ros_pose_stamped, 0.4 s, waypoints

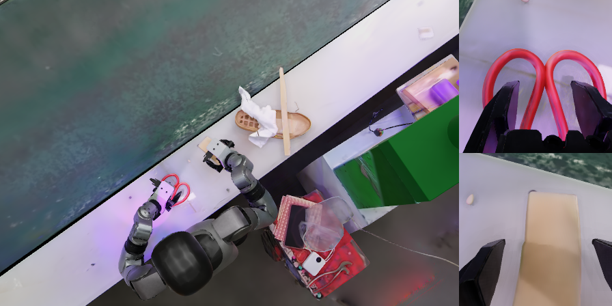R 229 -232 20, 62 20 -76, 30 -95 -1, 73. L 204 -49 18, 17 -68 -71, -97 -26 2, 43. Camera 9 -138 1468, 13 -9 -99, -59 -81 0
right_pose: {position: {x: 0.2287, y: -0.2324, z: 0.0201}, orientation: {x: -0.928, y: -0.140, z: -0.341, w: 0.058}}
right_gripper: {position: 0.0732}
left_pose: {position: {x: 0.2040, y: -0.0488, z: 0.0179}, orientation: {x: 0.736, y: -0.561, z: 0.296, w: 0.237}}
left_gripper: {position: 0.0430}

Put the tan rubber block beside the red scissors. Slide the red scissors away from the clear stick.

right_pose: {position: {x: 0.2286, y: -0.2337, z: 0.0086}, orientation: {x: -0.928, y: -0.140, z: -0.340, w: 0.057}}
right_gripper: {position: 0.0722}
left_pose: {position: {x: 0.2039, y: -0.0491, z: 0.0059}, orientation: {x: 0.738, y: -0.560, z: 0.295, w: 0.235}}
left_gripper: {position: 0.0422}
